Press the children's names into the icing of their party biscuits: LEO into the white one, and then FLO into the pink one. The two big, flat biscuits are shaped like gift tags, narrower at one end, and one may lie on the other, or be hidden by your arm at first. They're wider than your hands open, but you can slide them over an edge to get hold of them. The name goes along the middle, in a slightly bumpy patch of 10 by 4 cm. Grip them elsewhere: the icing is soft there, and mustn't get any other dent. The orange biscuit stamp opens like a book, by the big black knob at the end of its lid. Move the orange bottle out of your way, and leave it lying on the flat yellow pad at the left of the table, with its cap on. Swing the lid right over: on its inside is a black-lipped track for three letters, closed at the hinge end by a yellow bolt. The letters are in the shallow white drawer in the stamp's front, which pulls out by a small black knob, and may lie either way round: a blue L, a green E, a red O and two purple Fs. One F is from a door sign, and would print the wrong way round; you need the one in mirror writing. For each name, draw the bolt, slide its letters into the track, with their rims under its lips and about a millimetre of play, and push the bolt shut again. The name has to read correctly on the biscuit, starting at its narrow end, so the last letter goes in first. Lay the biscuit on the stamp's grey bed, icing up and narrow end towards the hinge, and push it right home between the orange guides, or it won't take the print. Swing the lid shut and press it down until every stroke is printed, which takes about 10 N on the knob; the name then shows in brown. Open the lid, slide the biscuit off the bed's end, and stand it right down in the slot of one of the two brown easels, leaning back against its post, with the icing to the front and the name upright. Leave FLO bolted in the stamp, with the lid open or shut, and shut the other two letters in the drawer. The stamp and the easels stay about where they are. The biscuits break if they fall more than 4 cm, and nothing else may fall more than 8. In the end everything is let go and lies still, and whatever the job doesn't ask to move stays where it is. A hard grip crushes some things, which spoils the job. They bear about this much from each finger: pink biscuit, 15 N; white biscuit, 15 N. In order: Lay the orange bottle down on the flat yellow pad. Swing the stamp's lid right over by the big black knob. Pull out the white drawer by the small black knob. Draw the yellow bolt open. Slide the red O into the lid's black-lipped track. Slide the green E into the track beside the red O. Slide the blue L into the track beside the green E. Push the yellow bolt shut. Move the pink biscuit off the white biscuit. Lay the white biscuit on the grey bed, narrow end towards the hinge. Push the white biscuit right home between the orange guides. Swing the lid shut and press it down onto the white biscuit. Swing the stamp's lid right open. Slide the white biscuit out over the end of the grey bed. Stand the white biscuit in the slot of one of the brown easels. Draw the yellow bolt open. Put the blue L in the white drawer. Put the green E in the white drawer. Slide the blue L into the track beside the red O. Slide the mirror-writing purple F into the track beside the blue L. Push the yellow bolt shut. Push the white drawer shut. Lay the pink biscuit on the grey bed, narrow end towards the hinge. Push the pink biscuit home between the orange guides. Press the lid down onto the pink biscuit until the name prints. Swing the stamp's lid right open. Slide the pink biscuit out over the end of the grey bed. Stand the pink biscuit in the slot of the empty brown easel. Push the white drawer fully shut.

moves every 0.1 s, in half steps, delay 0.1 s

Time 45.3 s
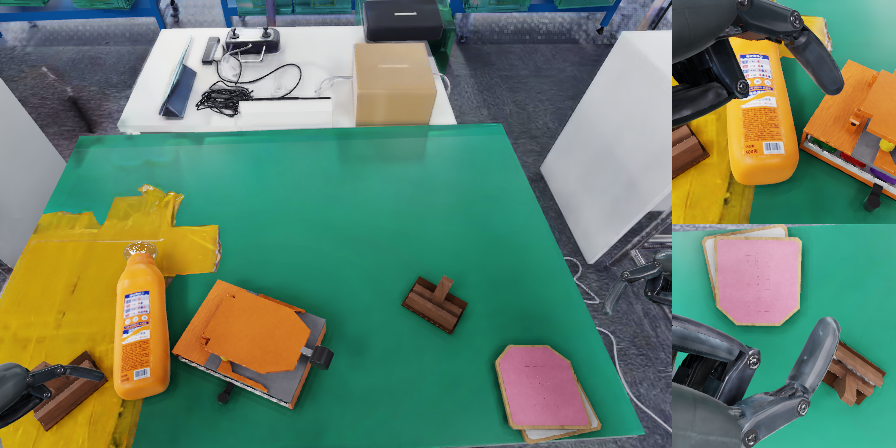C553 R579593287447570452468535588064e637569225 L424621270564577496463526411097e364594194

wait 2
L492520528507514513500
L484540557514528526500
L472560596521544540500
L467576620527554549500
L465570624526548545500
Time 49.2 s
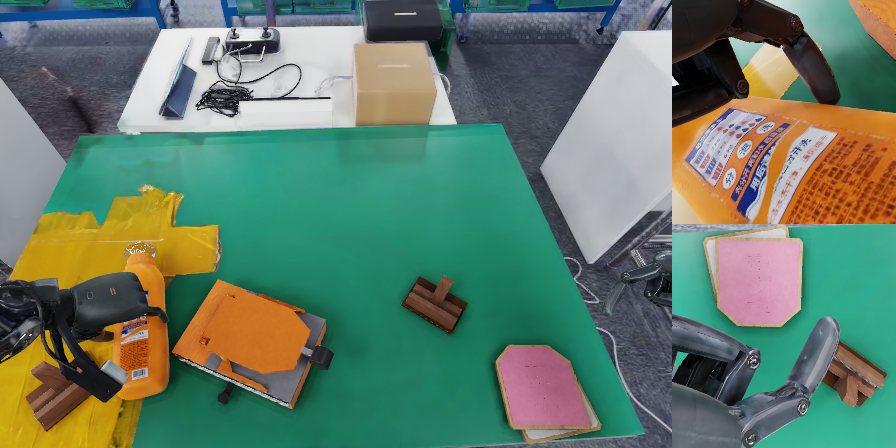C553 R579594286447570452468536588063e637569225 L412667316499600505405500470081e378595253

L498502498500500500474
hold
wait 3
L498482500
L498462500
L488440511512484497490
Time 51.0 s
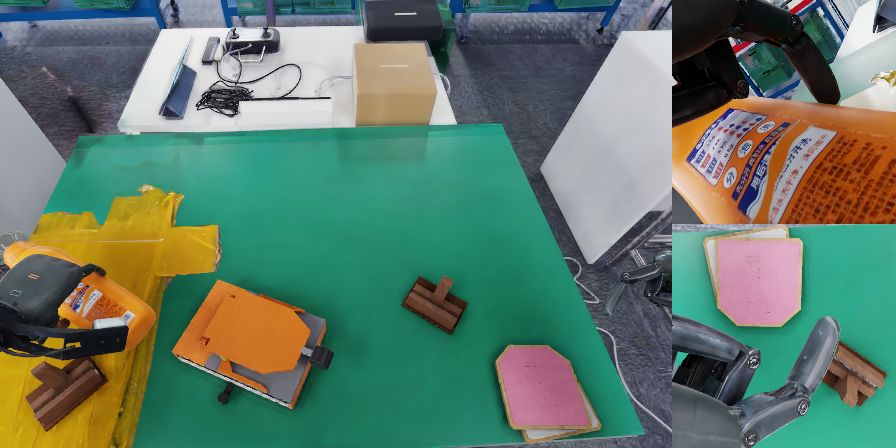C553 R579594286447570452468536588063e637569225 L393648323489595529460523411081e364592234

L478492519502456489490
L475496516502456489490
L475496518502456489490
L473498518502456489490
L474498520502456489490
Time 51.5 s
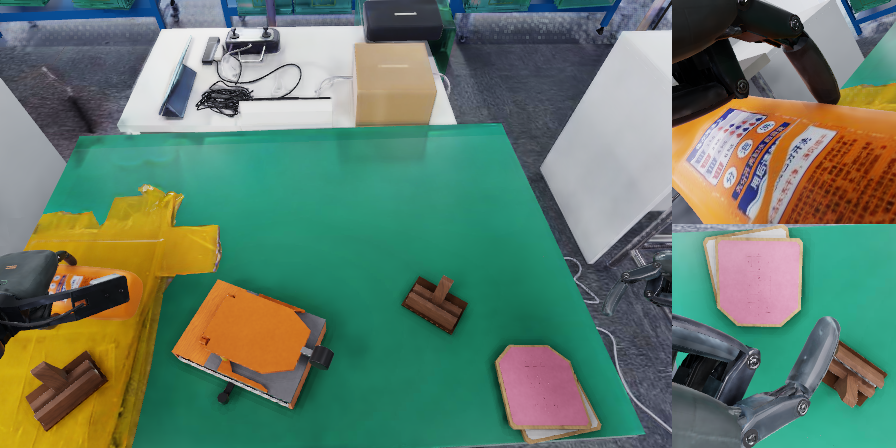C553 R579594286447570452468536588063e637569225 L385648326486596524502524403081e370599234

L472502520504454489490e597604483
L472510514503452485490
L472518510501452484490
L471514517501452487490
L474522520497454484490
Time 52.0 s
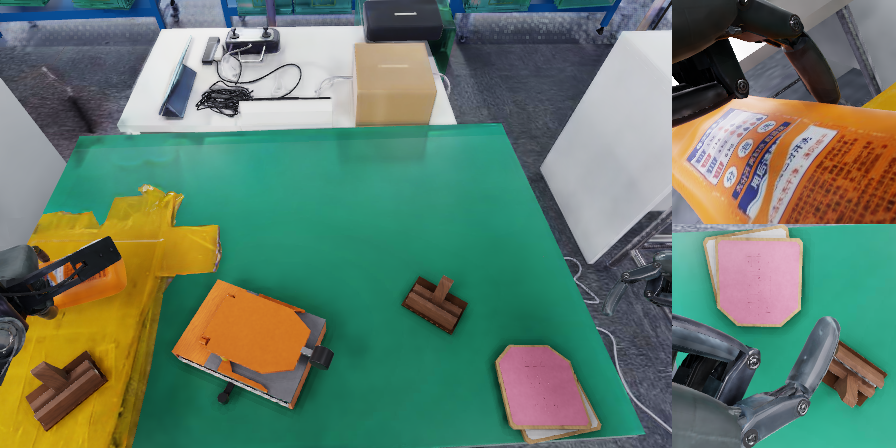C553 R579594286447570452468536588063e637569225 L376651330482597517543523413081e392614238

L476526522492458481490
L473534524484460481490
L473544526476462476490
L479550525483470479490
L483550524491476486490
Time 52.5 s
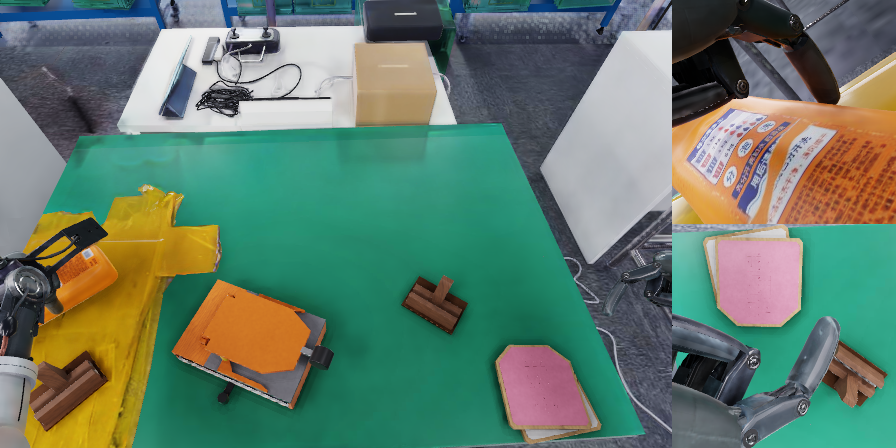C553 R579594286447570452468536588063e637569225 L368663334495600497573501431080e407610255

L490536512497490495490
L500514508504502499490e489482515
L500500500500500500490
L500500500
L498506502
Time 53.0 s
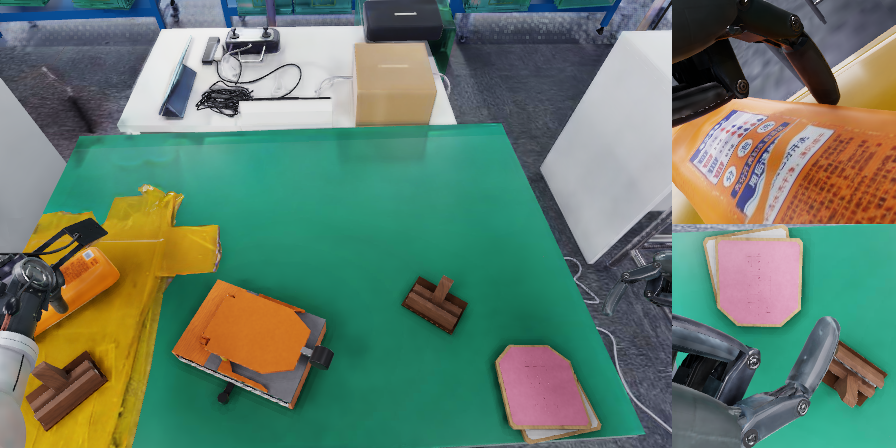C553 R579594286447570452468536588063e637569225 L367666334496600494574499433080e406605260

L496498501
hold
hold
hold
hold
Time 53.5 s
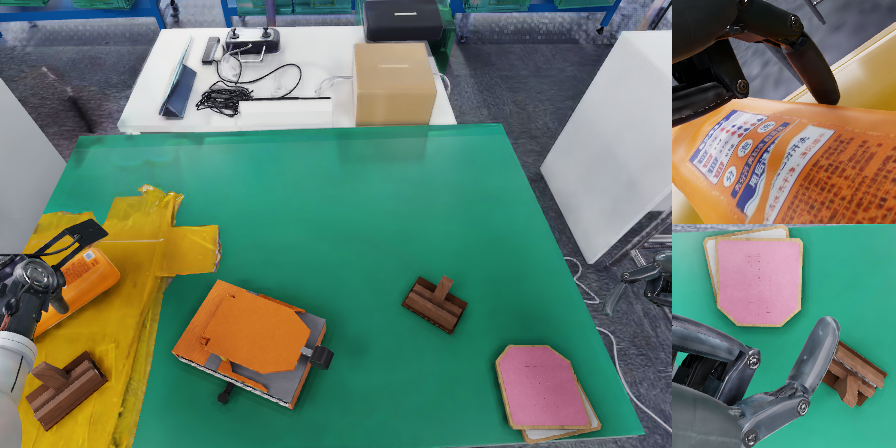C553 R579594286447570452468536588063e637569225 L367666334496600494574499433080e405605261

L498498500500498500522
L500498500498498500522
L500498500498500500514
L502500502500500500505
hold
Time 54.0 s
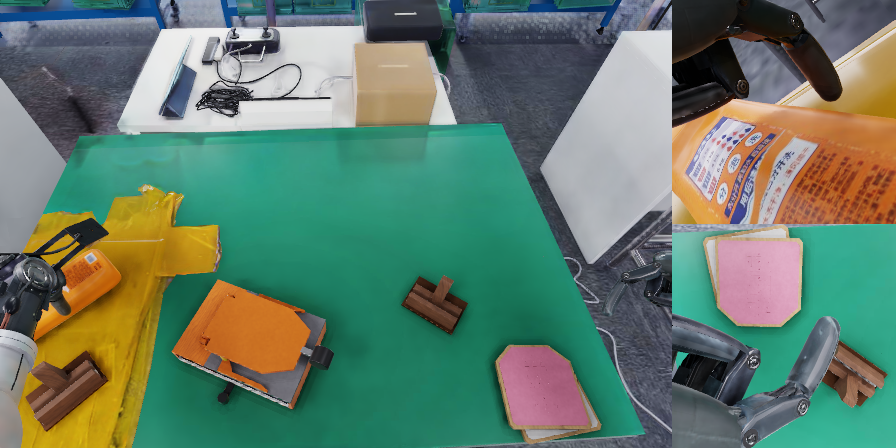C553 R579594286447570452468536588063e637569225 L367666335496600494574499433091e405605261

L497500497
hold
hold
hold
hold
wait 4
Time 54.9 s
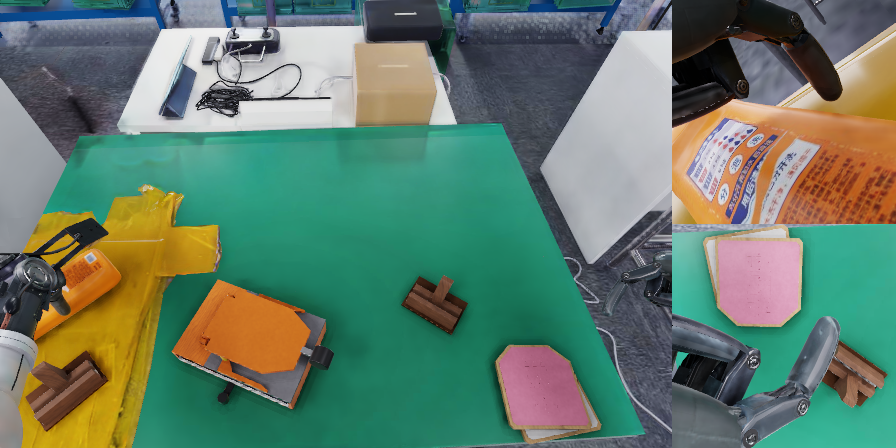C553 R579594286447570452468536588063e637569225 L367666334496600494574499433092e405605260

L498480498501498487500
L497460497502498473500
L497438495507506466500
L505430493510514461500
L529448492523540473500e507530468
L552466493536564488500e504546444
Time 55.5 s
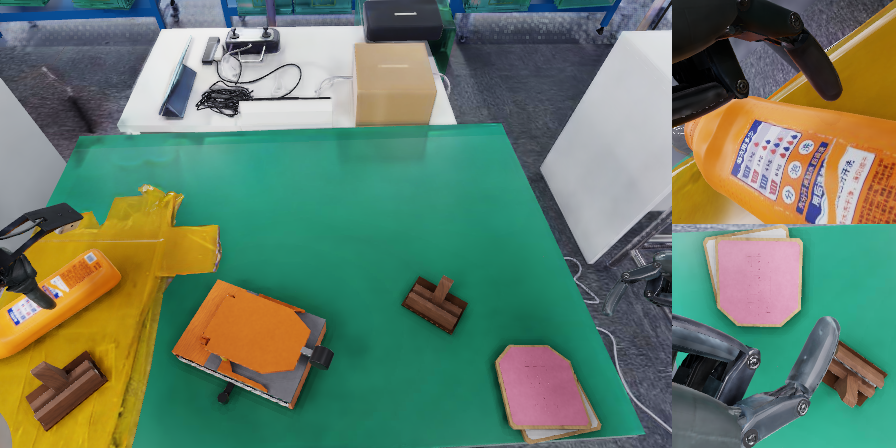C553 R579594286447570452468536588063e637569225 L369652332522598498562485423092e402609254

L579486485537574492500
L580488481538580498500
L575486480536576496496
L573482478531570493500
L579480479529566492500
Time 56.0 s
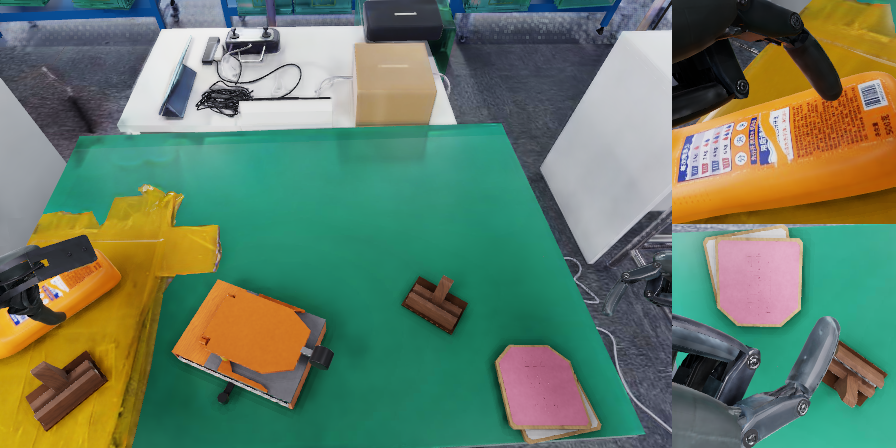C553 R579594286447570452468536588063e637569225 L388649328529595512504511401092e398617239

L589482475527566492500
L600484470517544492494
L604484469509524494494
L619484466505516493492
L623486463503512495494
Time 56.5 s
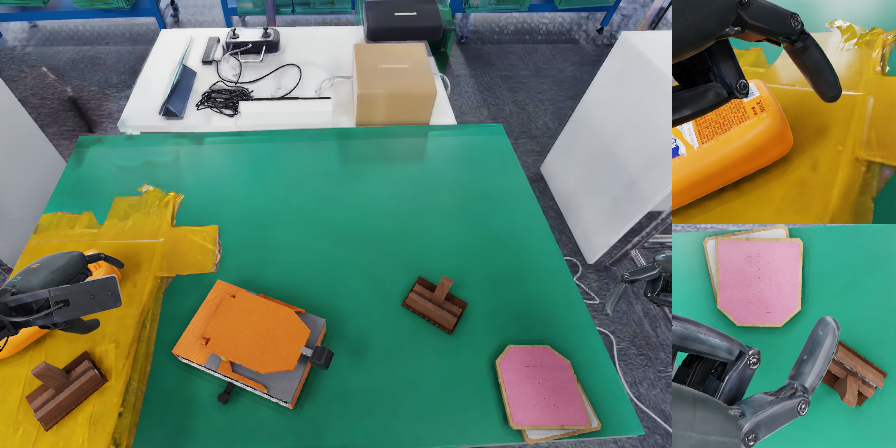C553 R579594286447570452468536588063e637569225 L410646322534593514477523405083e399620230

L631486463505514495492
L635488461507516492494e548518467
L637490460507518492491e547514469
L636492458505518495494
L637494460507518494492
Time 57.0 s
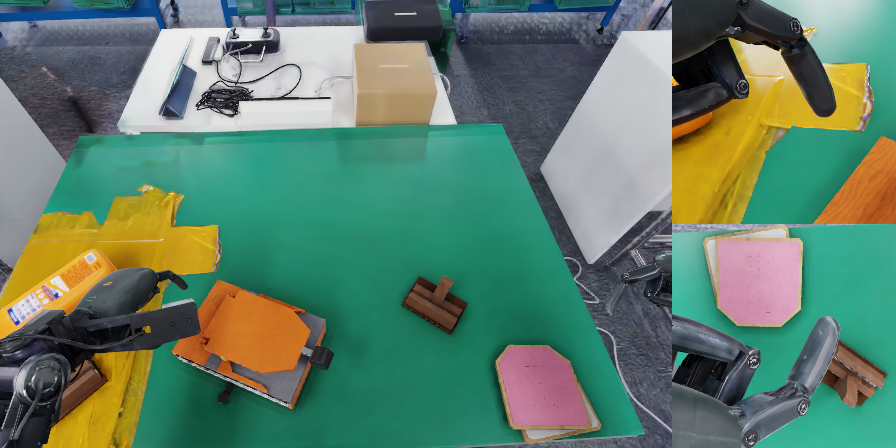C553 R579594286447570452468536588063e637569225 L441645313535592514472525408067e413625222

L635496461507518492494
L633502461505520493492
L633504461507520492495
L630514459507520494500
L630520458505520495500e520498496
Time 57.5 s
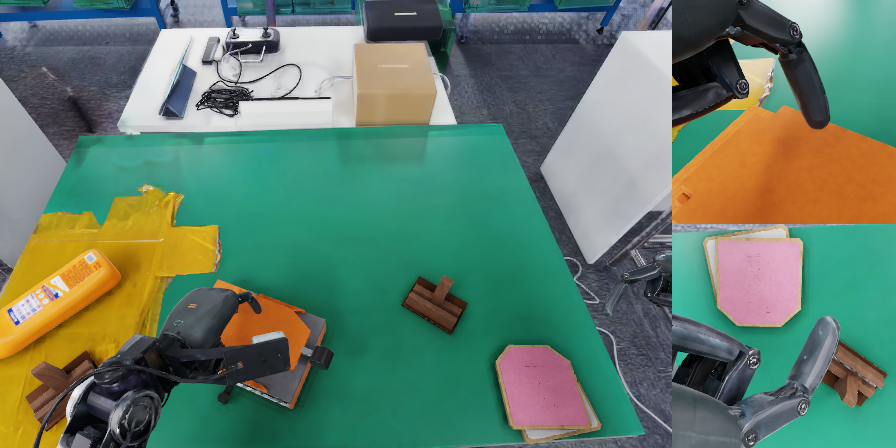C553 R579594286447570452468536588063e637569225 L472647305538591516464530412054e426626218

L621522462505520495500e508498507
L609522464505520495500
L576512475505516495500
L548502484503512495500e495500513
L515496493501508496500e477502517
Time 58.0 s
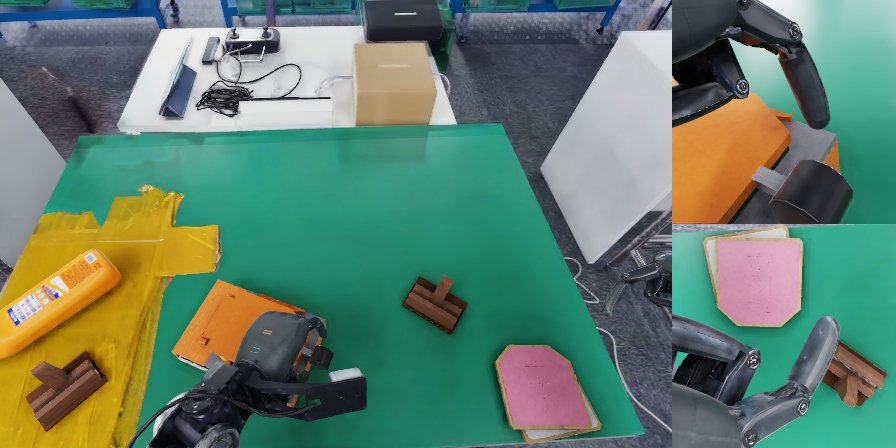C553 R579594286447570452468536588063e637569225 L493652299540590515459532415054e430626218

L498492498502508498500
L500492498503508497500
L507492496503508495500
L509494496503510495500
L509494494503510495500
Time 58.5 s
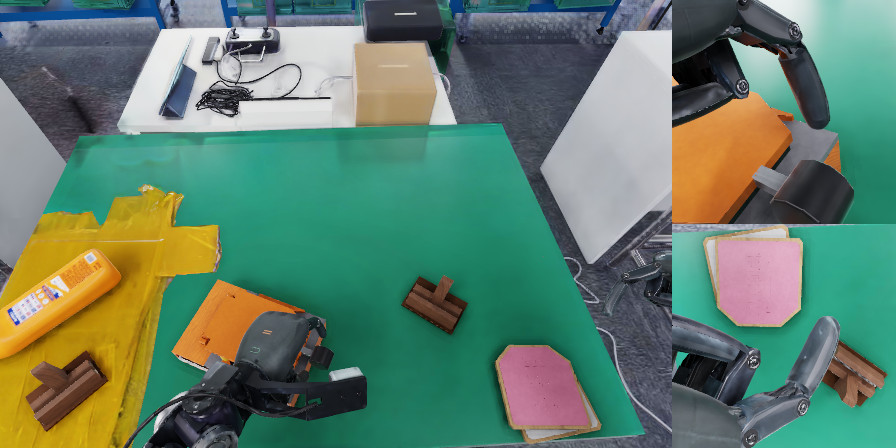C553 R579594286447570452468536588063e637569225 L492652299540590515459532415054e428626220

L509494494502508498500
L509494494501508496500
L507496496502506498500
L504498499
hold
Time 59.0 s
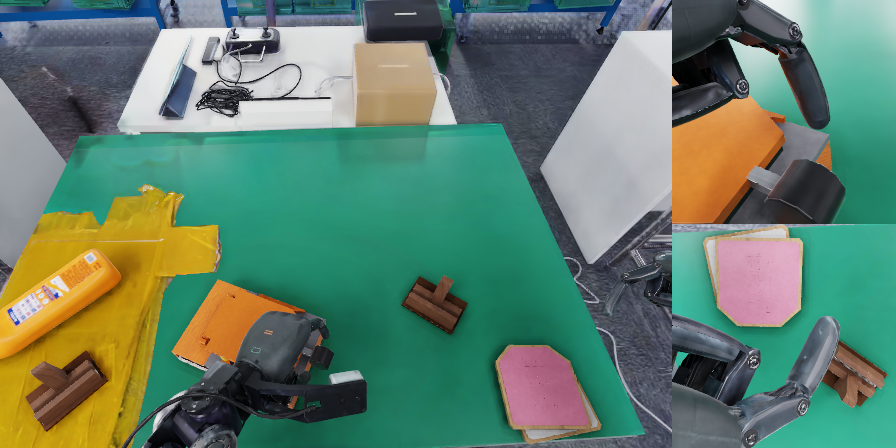C553 R579594286447570452468536588063e637569225 L492651298542590514457533416054e427626220

hold
hold
L505512505
L509526512500504500500
L509536512
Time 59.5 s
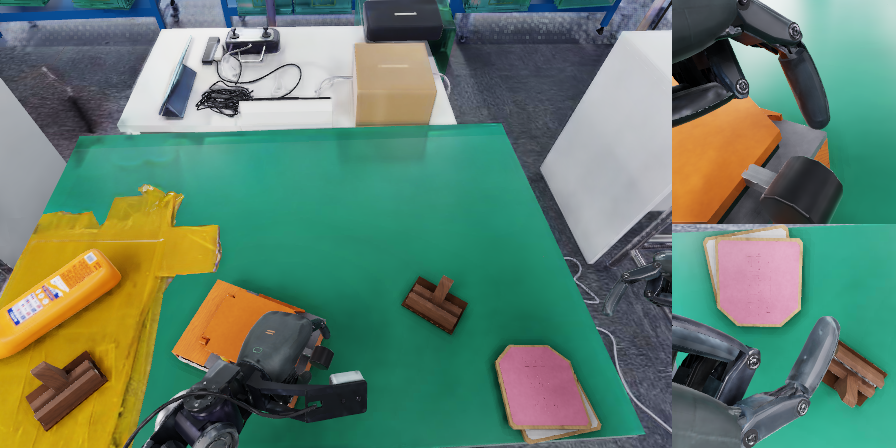C553 R579594286447570452468536588063e637569225 L493654299542590514455533417054e427626221

L508542510
L505530503e491498516
L502514498e484500512
L496504499
L500498498
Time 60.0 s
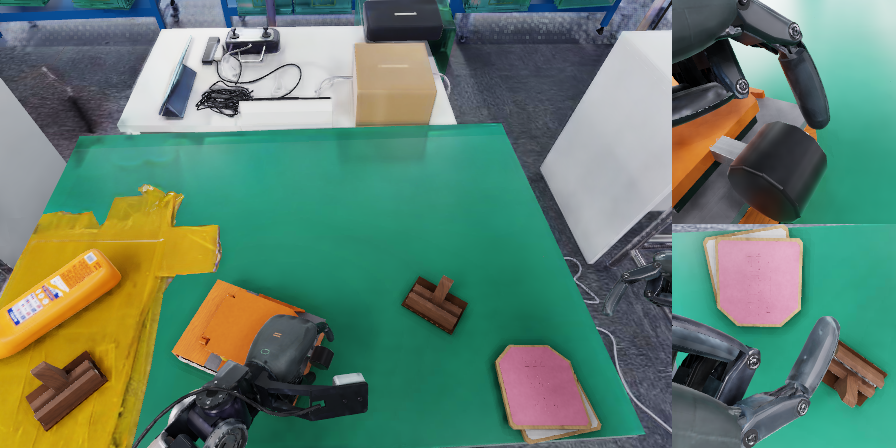C553 R579594286447570452468536588063e637569225 L494661300542590513455533417054e426625224

L500496500
hold
L500498500500500500492
L500498500500500500492
L500500500500500500484
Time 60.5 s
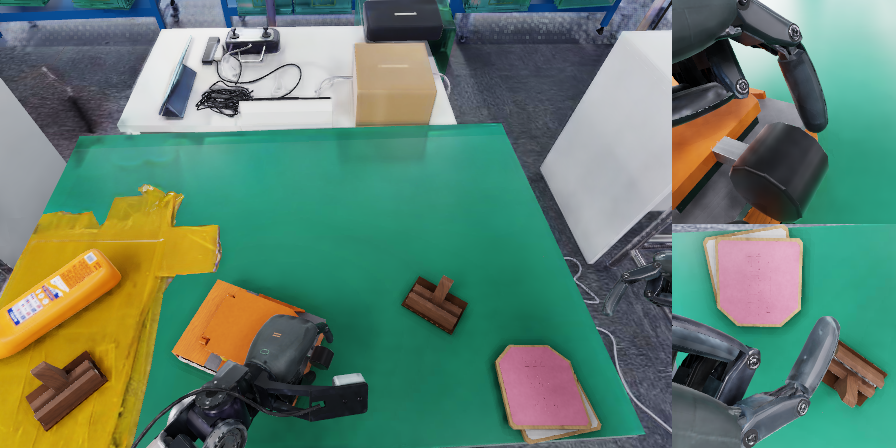C553 R579594286447570452468536588063e637569225 L494660300542590514455534418046e426625224

L500500500500500500484
L500500500500500500484
L500500500500500500484
L500498500500500498485
L500498500500500498492
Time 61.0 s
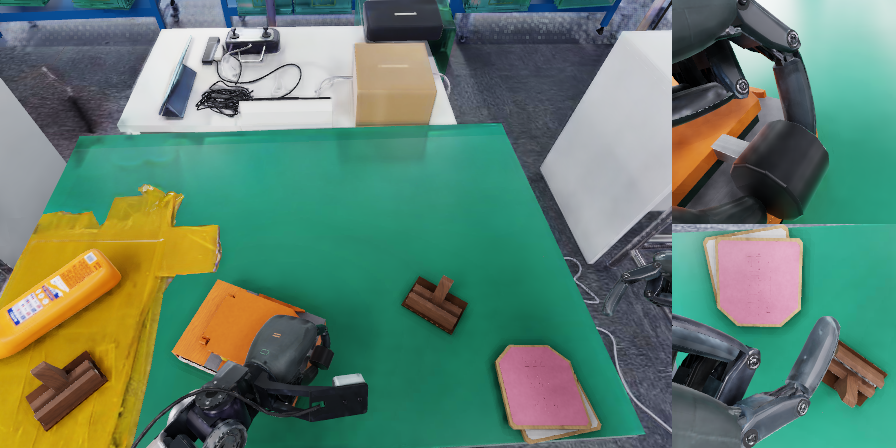C553 R579594286447570452468536588063e637569225 L494660300542590513455533417029e426625224

L500500502502500500492
L500500500502500500492
hold
hold
hold
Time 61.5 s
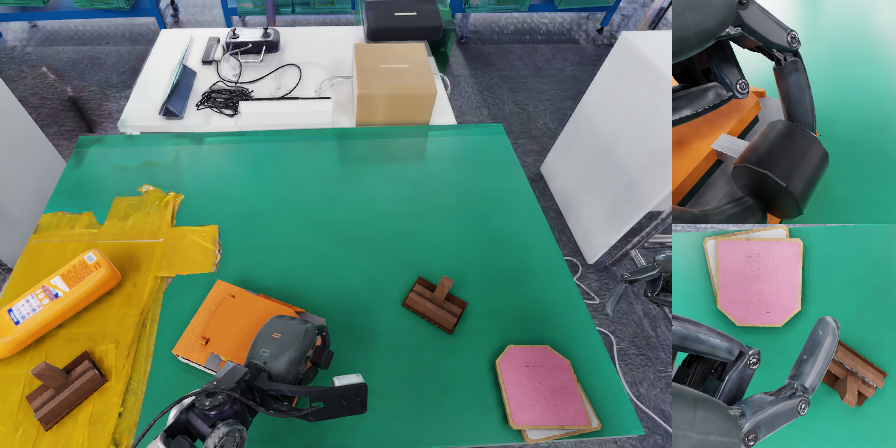C553 R579594286447570452468536588063e637569225 L494660300542590514455534418028e426625224

L493458504496500491490
L483416506492498483490
L465376516490498473490
L449354521489498468490
L435370529492498471490
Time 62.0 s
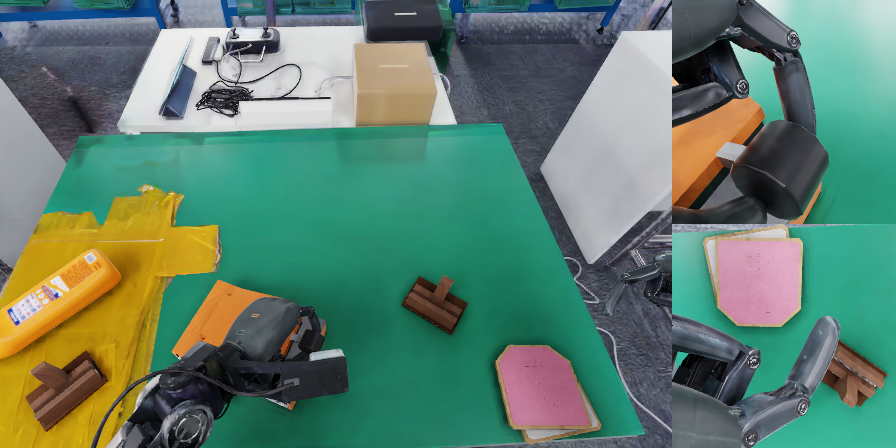C553 R579594286447570452468536588063e637569225 L487637302557582506461534414028e422625225

L428392534494498475490
L416410539496498482490e462490541
L411420542497500486490e455486547
L401436544501500494490
L398446547
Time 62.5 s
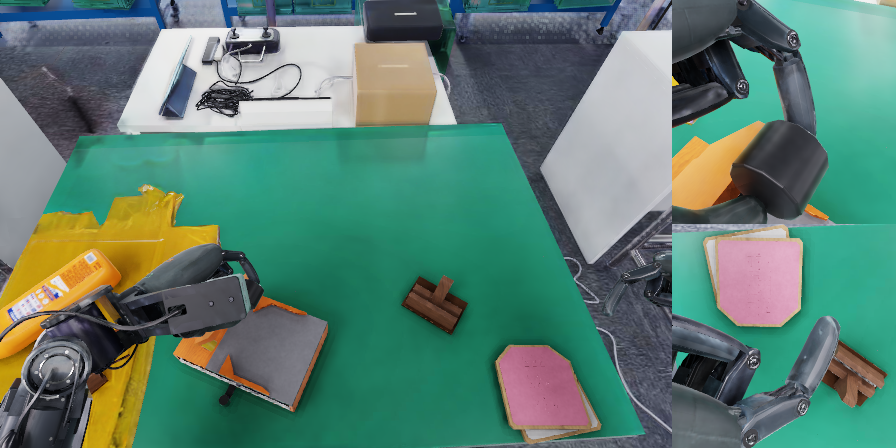C553 R579594286447570452468536588063e637569225 L465617311568573502466534412028e413622233

L394462548504500501490
L390472548
L388490549508500510490
L388500549512498518490
L392518548517498529490
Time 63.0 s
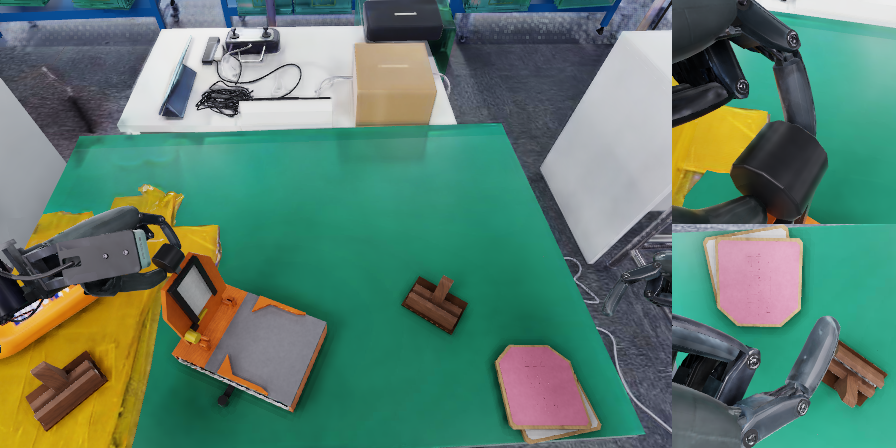C553 R579594286447570452468536588063e637569225 L437615322562579504463534414028e396615241

L395532545519498539490
L400552540518498543490
L406566537518498543490
L419582532515498540490
L428594526512498536490
